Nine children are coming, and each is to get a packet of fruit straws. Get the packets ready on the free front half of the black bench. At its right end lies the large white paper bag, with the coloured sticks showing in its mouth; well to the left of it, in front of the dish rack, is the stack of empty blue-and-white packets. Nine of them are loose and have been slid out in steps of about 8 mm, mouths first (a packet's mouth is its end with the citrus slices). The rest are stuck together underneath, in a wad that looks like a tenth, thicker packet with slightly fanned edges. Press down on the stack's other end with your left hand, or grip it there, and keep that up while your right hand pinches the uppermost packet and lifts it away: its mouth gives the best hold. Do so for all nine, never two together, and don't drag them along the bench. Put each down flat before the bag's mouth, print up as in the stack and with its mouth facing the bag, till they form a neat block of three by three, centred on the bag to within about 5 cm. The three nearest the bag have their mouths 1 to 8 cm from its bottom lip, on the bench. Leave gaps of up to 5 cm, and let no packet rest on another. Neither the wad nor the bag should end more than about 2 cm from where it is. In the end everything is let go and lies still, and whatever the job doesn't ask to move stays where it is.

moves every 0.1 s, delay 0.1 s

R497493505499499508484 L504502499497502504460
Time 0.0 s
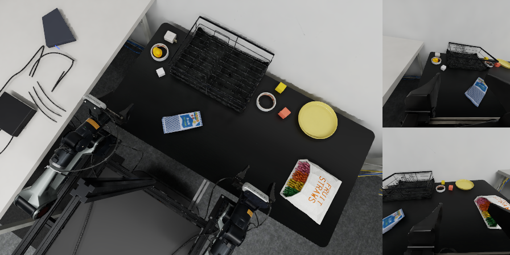C578 R569711249551534579583505444100 L441711321556533576583487446100

R494487510498498516484 L508503498494505508460
R492481517497498522492 L511503498492507510460
R492478521496499524500 L513500498492507510460
R492480524495500523500 L514501498492508510460
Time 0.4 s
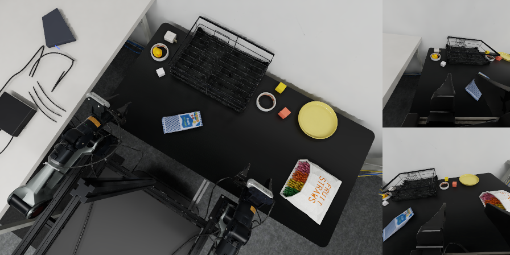C578 R567707253541547578582519445085 L443713320555545570581491442037

R491482527494501524500 L515502498492508511464
R490487528493502523500 L516505497492509511480
R492492521494503516500 L512502498495506507500
R492493522493504515500 L513503497495505507500
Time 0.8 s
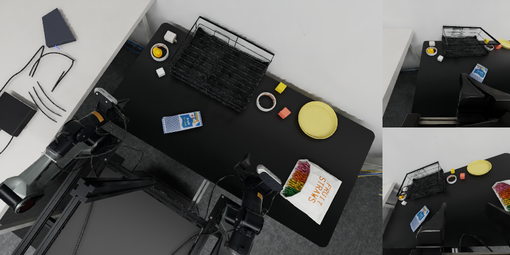C578 R564703260528561575576534444085 L446715320556556562576495436000

R490495527491505516500 L514505497494506509500
R486496534489505518500 L515506497494507511500
R482501537489505518500 L516508497494507512500
R481505537488506516500 L516509497494506512500
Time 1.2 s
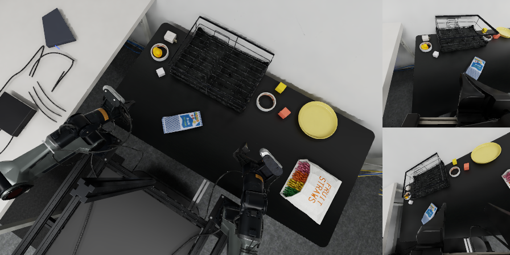C578 R559702271517574565564542435085 L451718318554567550569498428000

R481510536488506514500 L516511497494506512500
R481512535488507513500 L516512497494507511500
R483515535489507511500 L516515496493508511500
R483517534489506510500 L517516495493509511500
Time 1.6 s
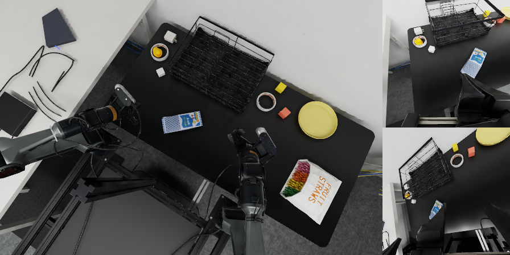C578 R553706283509585552553540425085 L455723317547578541564502423000

R483519534489506509500 L520516495493510511500
R483521533489506509500 L521516496494510510500
R483523532489507508500 L522518497494510509500
R484525531489507507500 L522519497494510509500
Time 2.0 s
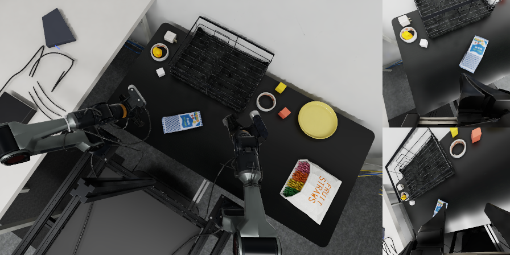C578 R547714294504591540545534418085 L459730315538588530555504417000

R484527529489507506500 L521521497495510509500
R484528527489507505500 L520521497495510509500
R483530525489507504500 L519522498495510508500
R483531523489507503500 L519523497495510508500
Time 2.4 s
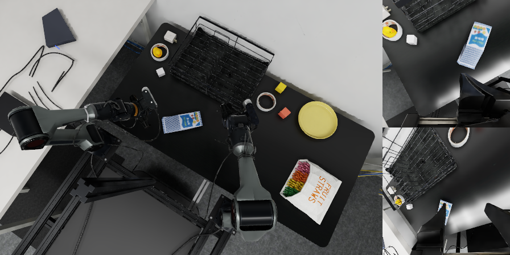C578 R542723303501596528537526411085 L464738314528594519545505411000

R482532521490507503500 L518524496495509508500
R482533519490507502500 L516524496496509508500
R481534516490507502500 L515524495496508508500
R480534513490507501500 L513525494496509507500
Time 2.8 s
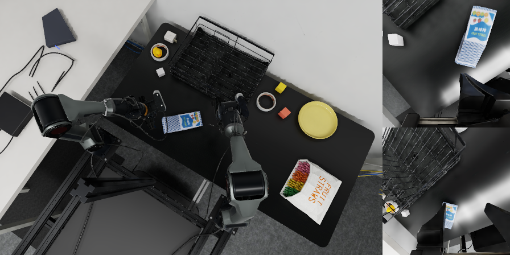C578 R536734310501598518530517406085 L467747312519598511535504406000

R479535510490507500500 L512526492496508507500
R479534508490506500500 L510525492496508507500
R486524504493504500500 L509517494497505504500
R489521502494504499500 L507515495498505503500
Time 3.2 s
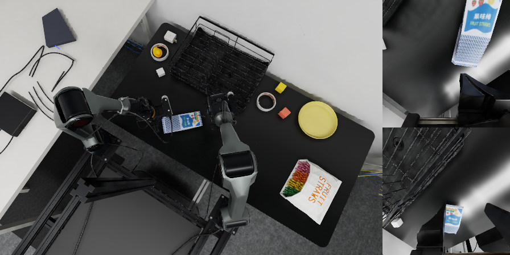C578 R529746313501600508525508404085 L469755310510599505526502404000

R489519501495504499500 L506514495498505503500
R489519502495504499500 L506514495498504504500
R491516500495503499500 L506511496498503503500
R493513500496503499500 L505509496499502502500
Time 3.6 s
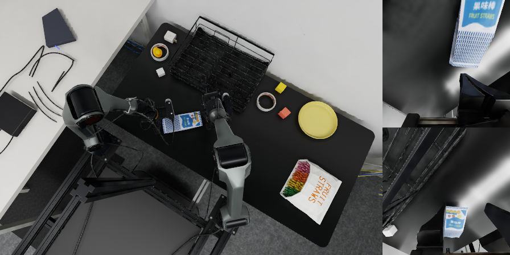C578 R526752314502600503521503402085 L470759309506600502522501402000

R494510500497503499500 L504508496499502502500
R495509499497502499500 L504507497
R496508499497502499500 L504506498499502501500
R496508499497501499500 L504506498
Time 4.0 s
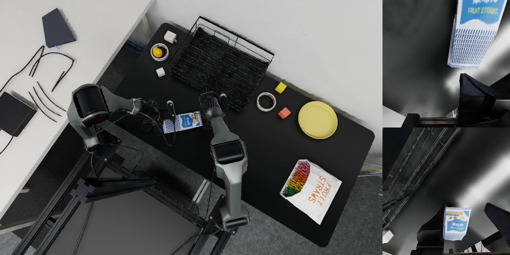C578 R524755314503600501519501402085 L470761308504600501520500402000

R496508499497502499500 L504506498499502501500
R496508499497502499500 L504505498
R498505499 L505503498
R500502499 L504502498
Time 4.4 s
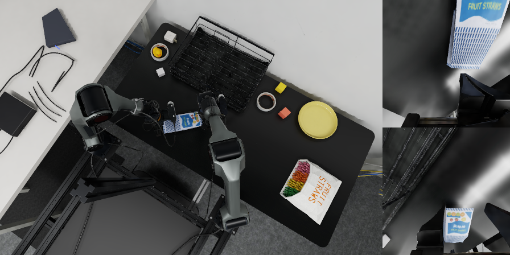C578 R523758314503600499518498402085 L470763307502600500519500402000

R500501499 L504501499
L504501499
L504501499
L503501499
L502501500
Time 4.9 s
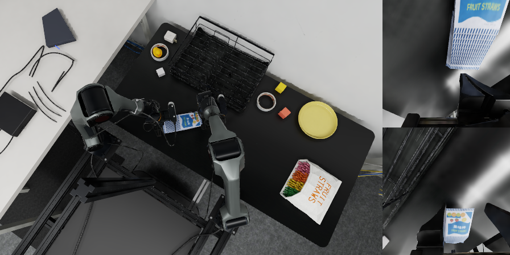C578 R523758314503600498517498402085 L470763307503600500519500402000

hold
hold
hold
hold
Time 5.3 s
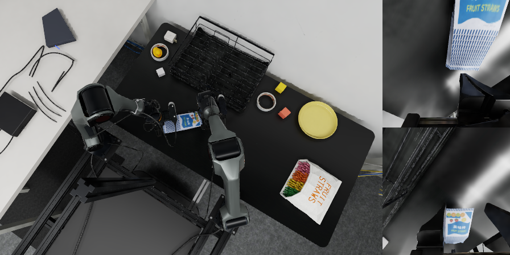C578 R523758314504600498517497402085 L471763307503600500519500402000

R499500500 L501502498500501499500
R498501501 L502504497
R498502501 L502505496501501498500
R497502501 L501507495501501498500
R497502501 L500508495
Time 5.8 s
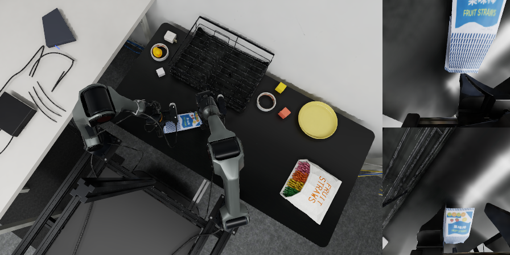C578 R522758314504600498517497402085 L473764307506600501517500401000

R497502501 L497507495500501500500
R497502502 L496506496
R496503502500501500500 L495506497
R497502501 L494506497
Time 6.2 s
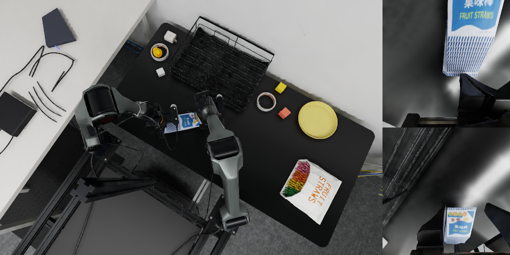C578 R521759314504600498517497402085 L474766306507600501516500401000

L494505498
L494505498
L493504498
L494504498
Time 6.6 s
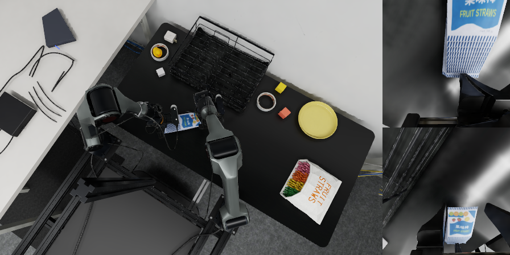C578 R520759314504600498517497401085 L474767306507600501516500401000

L494505498
L493505498
L500500500500500500500
hold
hold
hold
L499501500
L499502500
L500502500
L499502500
L499502500
hold
L499502500
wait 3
L499500500
L499498500
L497497499
L496497499
L494498499
L493499499
L493500499
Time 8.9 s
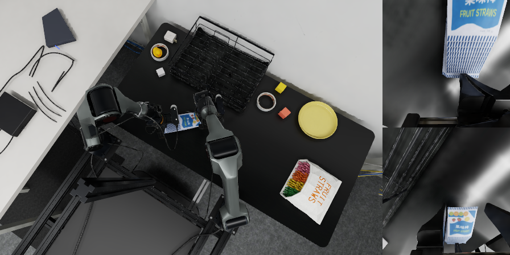C578 R520759314504600498516497401085 L474767306508600502516500401000

L494501499
L494501498
L494501498
L494502499
L494502499
L494502499
L494502499
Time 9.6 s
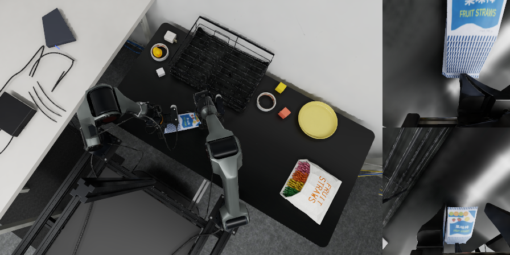C578 R520759314504600498516497401085 L474767306509600502516500401000

L494502499
L494502498
L494502498
L494502498
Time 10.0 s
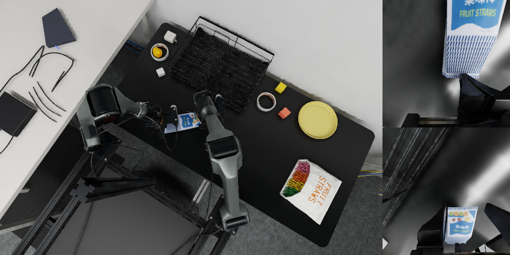C578 R520759314504600498516497401085 L474767306509600502516501401000

L495502498
L495501498
L494499498
L494497499
L493495499
L493494498
L494494498
L496496499
